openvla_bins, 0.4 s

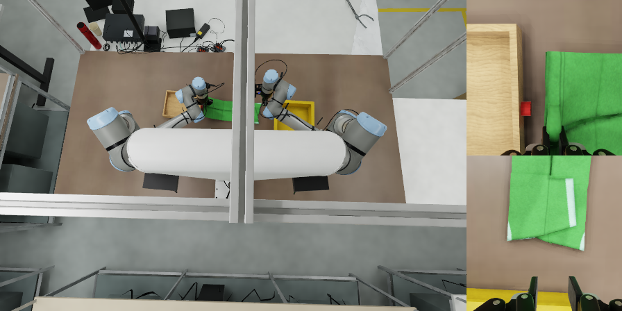R 207 -365 1576, 0 22 98, 3 -98 22, 33. L -206 -364 1692, -1 22 98, 100 9 -2, 12. Camera 1655, 0 -21 -98

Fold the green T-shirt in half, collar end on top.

128 128 128 128 128 128 98 128 128 128 128 128 128 0
